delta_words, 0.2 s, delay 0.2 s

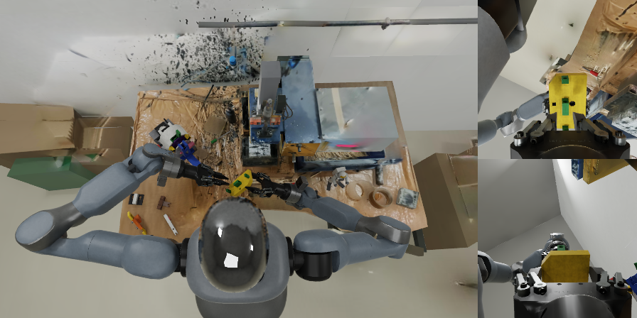R 14 1009 297, -88 -46 11, -12 44 89, 70. L -61 986 289, 88 46 -11, -12 43 89, 25. Camera 1283, -1 93 36, 100 1 0

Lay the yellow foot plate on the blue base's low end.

R up 1 tipaway 0 close 16 L right 13 down 9 away 1 ccw 1 open 1
